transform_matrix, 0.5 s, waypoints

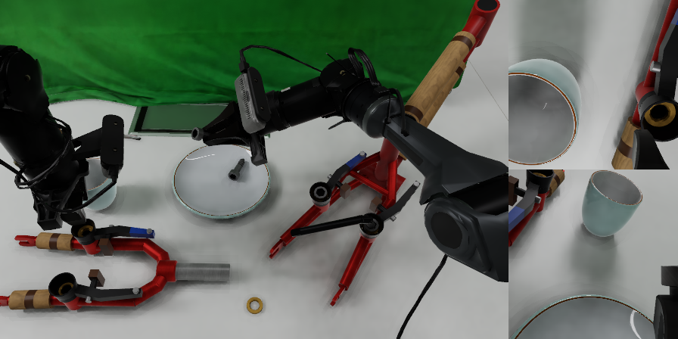R 468 94 129, -3 89 -45, 92 20 34, 11. L 336 272 111, 6 0 -100, -98 -21 -5, 33. Camera 33 40 536, 67 -3 -75, 0 -100 3
right matrix: -0.393 0.919 -0.026 0.468 0.401 0.196 0.895 0.094 0.828 0.342 -0.445 0.129; gripper: 0.011
left matrix: 0.208 -0.977 0.055 0.336 -0.978 -0.209 0.000 0.272 0.012 -0.054 -0.998 0.111; gripper: 0.033

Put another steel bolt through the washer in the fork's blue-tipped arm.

right gripper: 0.000
left matrix: 0.550 -0.834 0.045 0.350 -0.792 -0.537 -0.291 0.224 0.267 0.124 -0.956 0.113; gripper: 0.036
